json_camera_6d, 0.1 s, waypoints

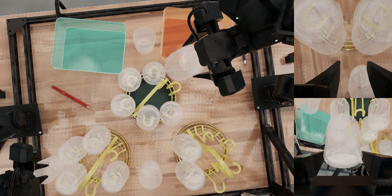R 106 -88 477, -58 17 80, 34 94 5, 70. L -301 214 603, 43 1 90, -6 100 2, 29. Camera 799, 1 -4 -100
{"right": {"position": [0.106, -0.088, 0.477], "rotation": [0.743, -0.300, 0.598, 0.339, 0.939, 0.049], "gripper": 0.070}, "left": {"position": [-0.301, 0.214, 0.603], "rotation": [0.901, 0.062, -0.429, -0.062, 0.998, 0.015], "gripper": 0.029}}

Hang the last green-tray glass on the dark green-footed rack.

{"right": {"position": [0.116, -0.073, 0.487], "rotation": [0.756, -0.296, 0.584, 0.333, 0.942, 0.046], "gripper": 0.057}, "left": {"position": [-0.321, 0.235, 0.612], "rotation": [0.956, 0.093, -0.278, -0.101, 0.995, -0.012], "gripper": 0.030}}
